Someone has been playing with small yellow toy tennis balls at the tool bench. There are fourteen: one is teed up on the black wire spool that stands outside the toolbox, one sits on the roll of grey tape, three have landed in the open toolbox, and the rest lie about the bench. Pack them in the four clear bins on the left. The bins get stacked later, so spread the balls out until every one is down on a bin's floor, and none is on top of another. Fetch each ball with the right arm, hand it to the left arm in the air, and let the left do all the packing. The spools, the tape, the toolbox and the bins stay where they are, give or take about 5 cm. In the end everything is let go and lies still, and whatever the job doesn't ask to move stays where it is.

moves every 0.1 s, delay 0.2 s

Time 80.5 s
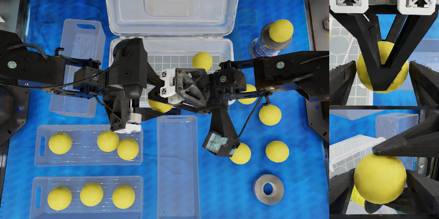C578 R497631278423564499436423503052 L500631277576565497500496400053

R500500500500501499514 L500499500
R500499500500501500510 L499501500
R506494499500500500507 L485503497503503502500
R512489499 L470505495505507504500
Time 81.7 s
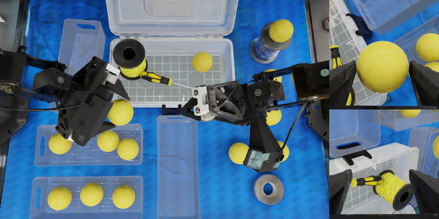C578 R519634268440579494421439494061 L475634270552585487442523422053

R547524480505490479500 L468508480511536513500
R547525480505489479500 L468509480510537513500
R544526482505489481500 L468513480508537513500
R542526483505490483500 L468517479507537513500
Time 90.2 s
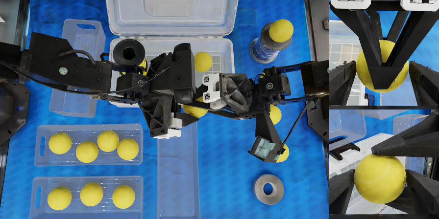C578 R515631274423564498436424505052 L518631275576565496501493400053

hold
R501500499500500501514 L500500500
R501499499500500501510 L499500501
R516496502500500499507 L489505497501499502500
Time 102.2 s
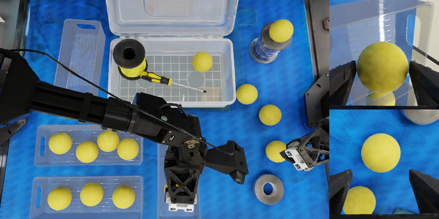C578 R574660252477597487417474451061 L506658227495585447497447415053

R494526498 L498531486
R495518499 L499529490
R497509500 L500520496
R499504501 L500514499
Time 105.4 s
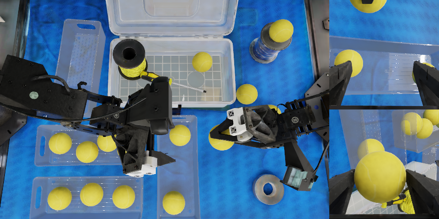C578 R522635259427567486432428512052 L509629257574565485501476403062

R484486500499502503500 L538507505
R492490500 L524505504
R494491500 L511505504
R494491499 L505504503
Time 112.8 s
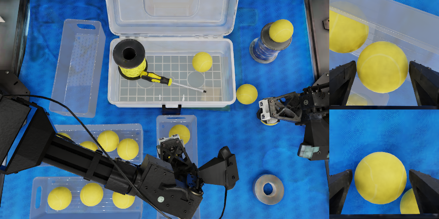C578 R570670276474596499404474495061 L504668250490592537522539410053

hold
hold
hold
hold
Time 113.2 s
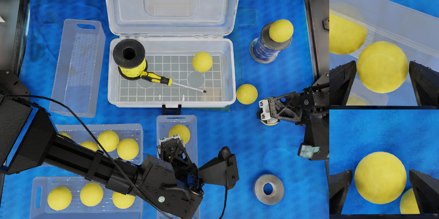C578 R570670276473596499404473495061 L505668250490592537522538410053

R500499500500500500485 L500500500500500500514
R500499500500500500485 L500499500500500500510
R500499500500500500491 L500499500500501500507
R500499500500500500494
R503484500500500501495 L501484495499502498500
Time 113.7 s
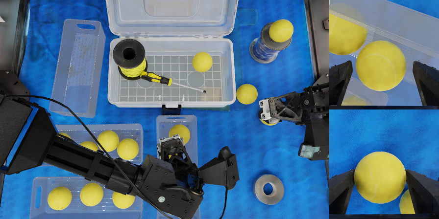C578 R570670275473596499404473495052 L505668250490592537522538410062

R505469500500500502495 L503469490497504497500
R484453500500501509505 L501450500489508485500
R459444500499503517500 L500436510481511474500
R438446501498504524500 L498439523479512467500
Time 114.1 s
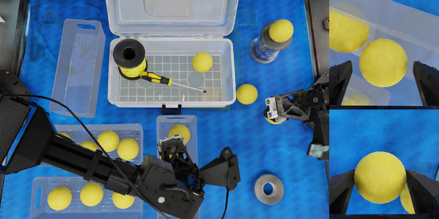C578 R570661276470595499405470495052 L505662249495594534519534408062

R427451501498504527500 L496451534481512465500
R421457502498504529500 L494461538485513464500
R418461501498504529500 L494465537488513463500
R422464501497503526500 L496466543493511463500
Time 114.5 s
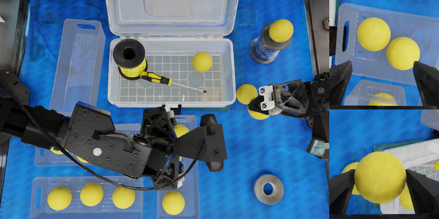C578 R548645276444583499417444499052 L505642260539592509512505401062

R425466501498502522500 L499465548496509462500
R439468502498502515500 L517478536498504475500
R451470500499502509500 L535491522498499487500
R470478500499501505500 L540505505498499496500
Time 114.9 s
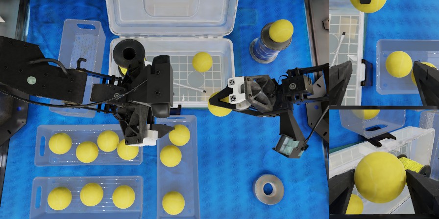C578 R522635277425567499433425502052 L509629277575566498500497400062

R484486500499500503500 L540507498
R492490500 L525505498
R494490500499501503500 L512504499
R494490500499501503500 L505503499
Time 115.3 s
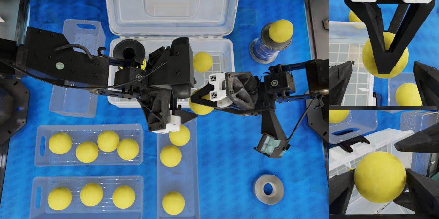C578 R518633277425566499434425502052 L519630277576564498501496400062

R495490500499501503500 L503502499
R496492499 L502503499
R497494500 L502503499
R498495499 L502502499
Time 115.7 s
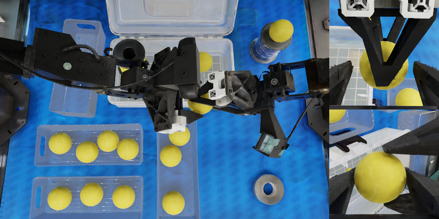C578 R517632277424565499435424503052 L520630277576564498501496400062

R499498499
hold
hold
hold
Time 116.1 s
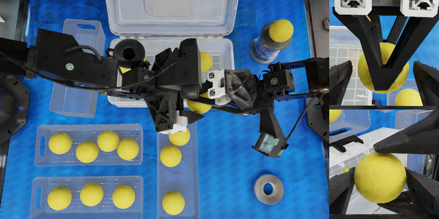C578 R517631277423564499436423503052 L520631277576564498501496400062

L500500499501500501485
L500499499501500500485
L500500498500500500491
L500500499500500500495
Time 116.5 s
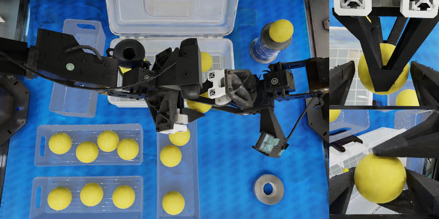C578 R517631277423564499436423503052 L520630277576564498501496400053

L500500499500500500495
L499501499500500500495
L500500500500500500505
R501500500500500500514 L499501500
R501499500500500500510
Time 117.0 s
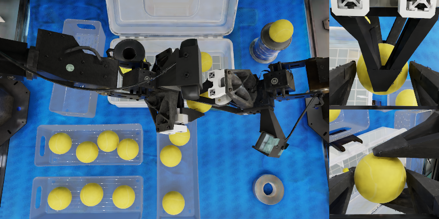C578 R517631277423564499436423503052 L520630277576564498501496400053

R514495502499502499507 L489504499500501501500
R527491503497503497500 L479507497500501502500
R546505508491511491500 L476512479499505510500
R559522514485519485500 L478514461499508517500
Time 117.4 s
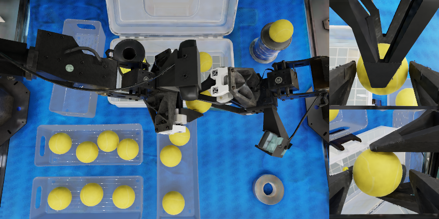C578 R522627277423564500436424509061 L517633277574567498500496400053

R560533516482524481500 L482516447499510524500
R557537519482526480500 L488517444500511527500
R553540518482528480500 L492519447501510529500
R552540517483530480500 L495519450503509529500
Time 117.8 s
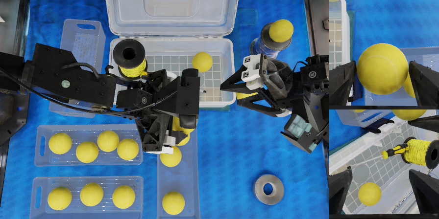C578 R538634281435576503431439540061 L512638262556582491491495401053

R549541515485529481500 L496519453503508526500
R546541515488527483500 L496518455503507523500
R537540514491521486500 L498517466503505516500
R530539512494517489500 L499517474502504511500
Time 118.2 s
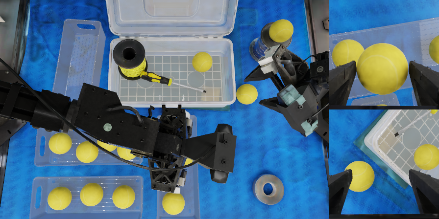C578 R554645286451587507443463574061 L510646245525596490482494402053

R519528507496510493500 L500509486501502506500
R512518503499504495500 L500502494
R509511502500501496500 L500496498
R508510501500500496500 L500495498
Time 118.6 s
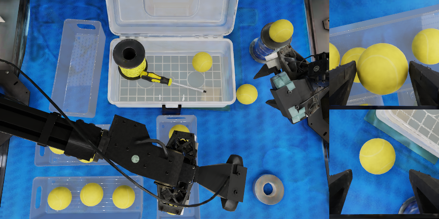C578 R559652288458590508453470583061 L510652239515598492480495402053

R507509501500500496500 L499496499
R507509501500500496500 L499497498
R506507501500500496500 L500497499
R504505501 L500498499
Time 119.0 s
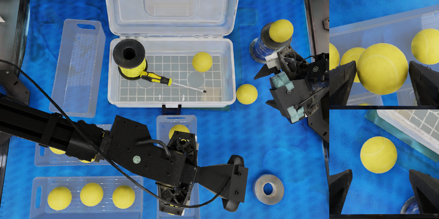C578 R560654288459591508453471583061 L510651239515599492480495402053

R503503501 L500498499
L500498499
L500498499
L500498499
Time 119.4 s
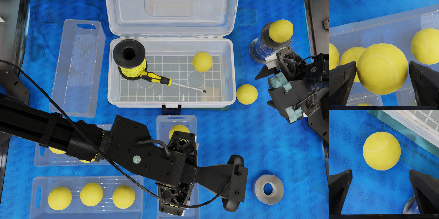C578 R561655289461592508453473584061 L510651239515599491480494402053

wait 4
R495513501 L499513500
R489526503 L499528499499499501500
R486532503 L500537498
R486532503 L501545498
R489525502 L503537498
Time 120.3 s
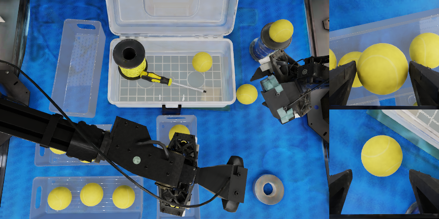C578 R557663290462592508452473583061 L511657238517598490480493402053

R493518501 L504529498
R496508501 L502519499
R499503500 L501510500
L500507500
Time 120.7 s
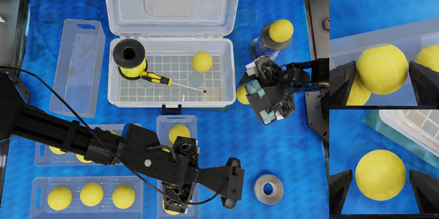C578 R555669290462592508452473583061 L513664237515598490481493402053

L499507500
L499508500
L499508500
L499505500
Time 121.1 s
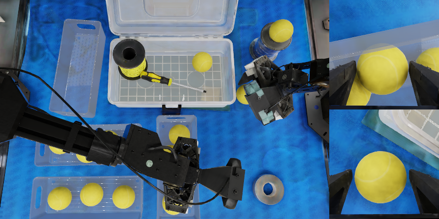C578 R555669290462592508452473583061 L513665237515598490481493402053

L499502500
hold
hold
R499499500500500501485 L499501500500500500514
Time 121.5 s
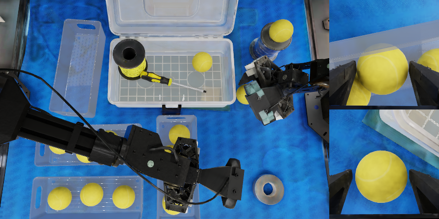C578 R555670290462592508452473583061 L513665237514598490481493402053

R499498500500500501485 L500500500500500500510
R500498500500499501491 L499500500500500500507
R501499500500499500495 L499500501
R506487499500499500495 L498488502
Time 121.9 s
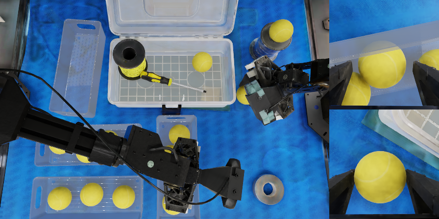C578 R555669290461592508452473583052 L513666237515598490481493402062

R511474498501498501495 L496477504
R512453495506490505504 L493460514498499492500
R510439493510481508500 L491446524497498484500
R494440489513473511500 L489444539496496477500
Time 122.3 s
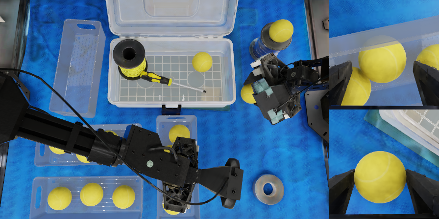C578 R558660290458591509450469581052 L511662238515598490481493402062

R476444486515470513500 L487449550496495473500
R457455484516470514500 L487455558497493470500
R446464484517470515500 L486460560498492469500
R435475484518471516500 L486465561500491471500
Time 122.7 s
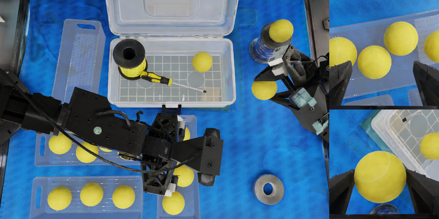C578 R553642286444582508432449553052 L507644252544589487485493401062

R429481485519472517500 L488468562502489473500
R428485486517477516500 L498477555503489480500
R431487487514482514500 L508483548503490486500
R443483491508489509500 L522494529502494493500
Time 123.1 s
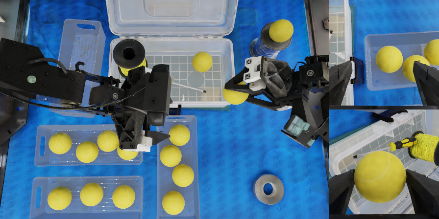C578 R529636282427569503432428510052 L504630274573568496497497400062

R454479494504494505500 L532501514501498497500
R472483496500498503500 L536505505
R486489496 L533504503
R493492497 L521503504
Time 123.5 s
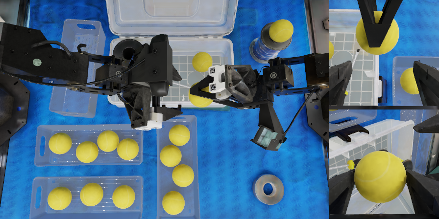C578 R516633281424565502435424501052 L514630279576565499500498400062

R494493498 L510502504
R494492497 L505502502
R494492498 L504501502
R495494498 L503501502
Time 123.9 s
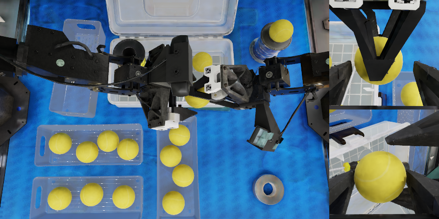C578 R516632280424565501435424502052 L517630279576565499500498400062

R497497499 L503501502
L502501502
L501501502
L501499502
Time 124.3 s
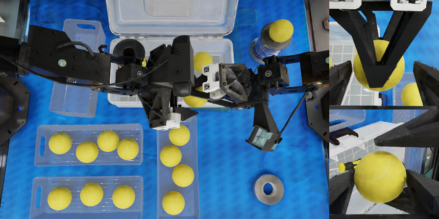C578 R515631280423564501436423501052 L518631279576565499500498400062

hold
hold
hold
hold
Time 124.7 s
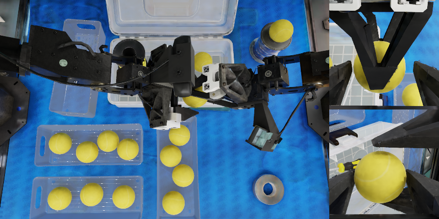C578 R514631280423564501436423501052 L518631279576565499500499400062

hold
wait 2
L500500500500500500485
L500500500500499500484
L500500500500499500491
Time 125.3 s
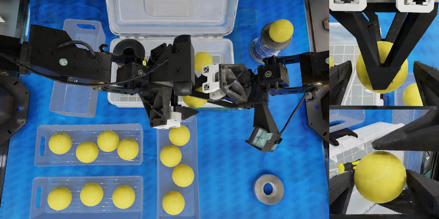C578 R514631280423564501436423501052 L518631280576565499500499400054

L500500499500500500495
L500500499500500500495
L500500500500500500495
R500500501500500500514 L500500499500500500505
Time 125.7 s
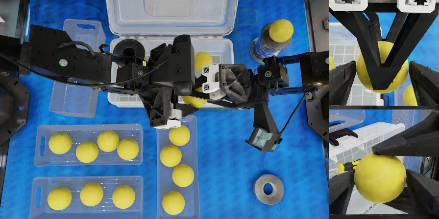C578 R514631280423564501436423501052 L518631280576565499500499400053

R501499501500500500510
R512493503501501499508 L485503501500501501500
R523486506501502498500 L471507501500501503500
R542488521500506492500 L449511507499504509500
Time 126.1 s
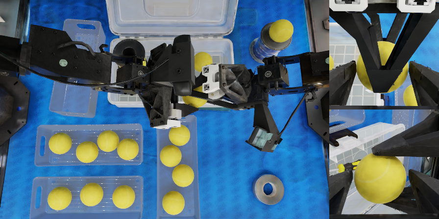C578 R516629280423564501436423502061 L516632280576565499499499400053

R556495534500510485500 L434513513499506515500
R563502546498516479500 L424516517496507522500
R565506549497519475500 L421518516494508526500
R565509549495521473500 L420521514491509528500
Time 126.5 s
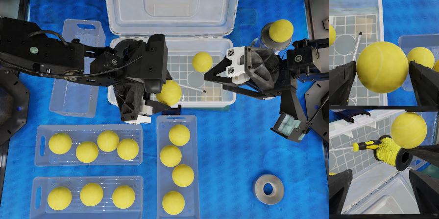C578 R534625291436576510425435512061 L494636284562578493490498400053

R564507549493523473500 L419522513490509528500
R562506549491525475500 L420523512488507527500
R560507547489527476500 L420524511486505527500
R555509543489526480500 L426523509486502523500
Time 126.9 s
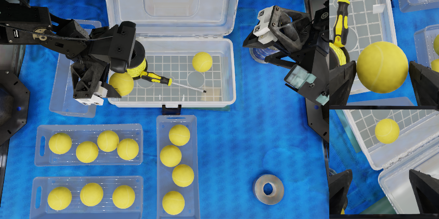C578 R553628306463591516416459536061 L471641290536591481483486402053

R550511539489525483500 L432523507487500519500
R539514531491520488500 L446523502489499513500
R531515524493516492500 L457523498491499509500
R518511513496509495500 L474516494494499506500
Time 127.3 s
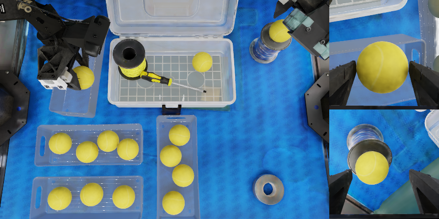C578 R570631320487598512426482565061 L449648295515594469487471405053

R509507505498504497500 L486509494496499504500
R504504499 L492505493497501502500
R503504498 L494504493497501502500
R503503498 L494504494497501502500
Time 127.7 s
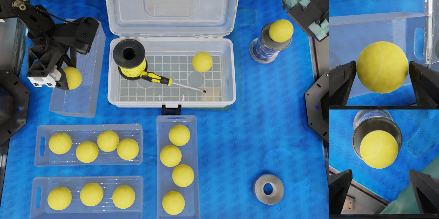C578 R574632324490599511432485572061 L444651295513593466489467406053

R503503498 L494504494497500502500
R503503499 L495503495
R503503499 L497502497
R502503499 L498501498
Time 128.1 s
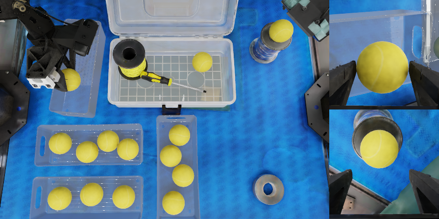C578 R574633324491599511432486572061 L442652294512593464489466407053

R501502499 L499501500
R502502499
hold
hold
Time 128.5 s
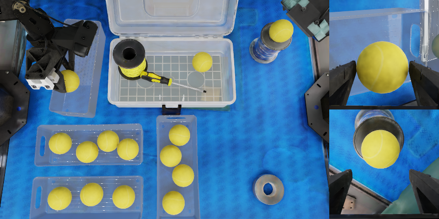C578 R574633324491599510432486572061 L442652294511593464489465407053

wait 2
R500514499 L502513495
R499527499 L504526490
R498535501 L504532486
R496535503 L504533484
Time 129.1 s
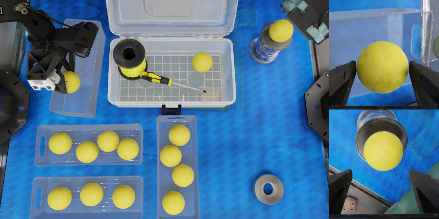C578 R575639323492599510431487571061 L442658292511592464490465407053

R495527504 L504525488
R494519505 L503518492
R496510502 L502509495
R498505501 L500504497
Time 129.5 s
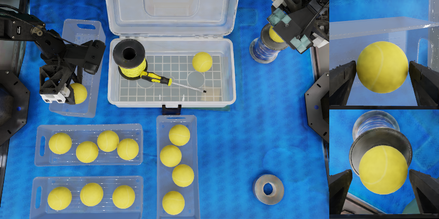C578 R573648325491599510431487571061 L444666289511592464490465407053

R499502499 L500501498
L500500498
L500500498
L500500498
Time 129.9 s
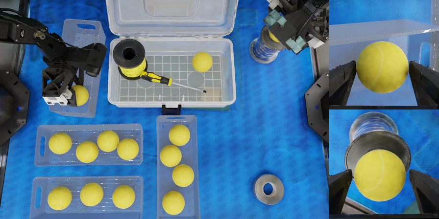C578 R573649325491599510431487571061 L444667288511592464490465407053

hold
hold
hold
hold
R500499500500500500485 L500499500500500500514
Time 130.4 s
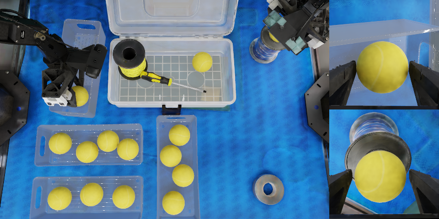C578 R573649325491599510431487571061 L444667288511593464490465407053

R500499501500500500485 L500499500500500500510
R500498500500500500491 L500499500500500500507
R500498500500499500494 L500498501
R497485498501498501494 L499487505501498499500
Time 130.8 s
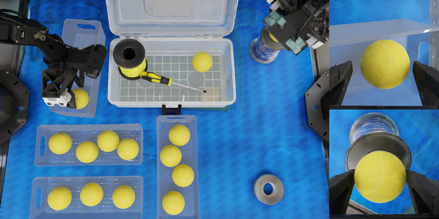C578 R573649325491599510431487571053 L444667288511593464489465407062

R495472495501496502494 L498476510501495498500
R469469487506484507504 L512461516506494491500
R446472481511474512500 L527451522511493485500
R430479475515469517500 L544449521516494478500
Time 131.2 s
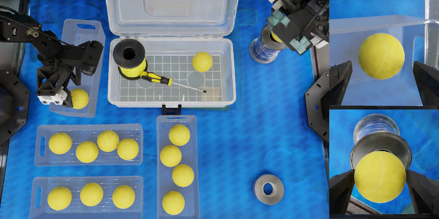C578 R571643322489599510427485567053 L443660290515593466491467406062

R427483475516469521500 L553452518519496474500
R425485476517470524500 L560456514521497471500
R425487476517472526500 L563458513521496470500
R424489474515475526500 L567460512520495470500
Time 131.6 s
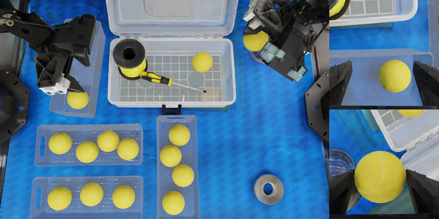C578 R546638313462591519414458530053 L459645296542590487491490401062

R424491473514477525500 L570461512519494471500
R428491475511482521500 L569467510515495476500
R431486478509486519500 L567473507512497481500
R442479487506491513500 L561483505507500489500
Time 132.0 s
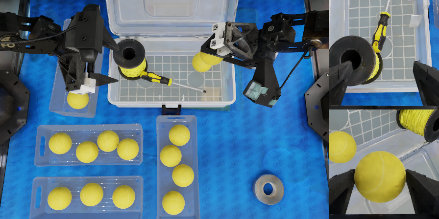C578 R520637303434573517425434497053 L481633299569572509500513401062

R452475495504494509500 L556492503504503494500
R471478501502498505500 L547496503502502497500
R486486502501500503500 L540496503501501497500
R493489502 L526494502501501497500
